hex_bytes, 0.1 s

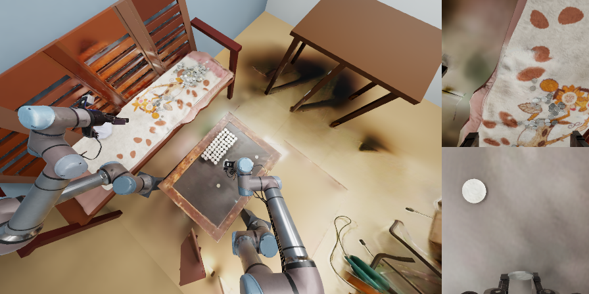R 98 953 90, -9 99 7, -63 0 -78, 24. L -554 637 331, 16 87 46, -94 -1 33, 88. Camera 989, 0 97 25, 100 0 0

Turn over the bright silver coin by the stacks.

8458048077FF873800D8E800800800800800800000
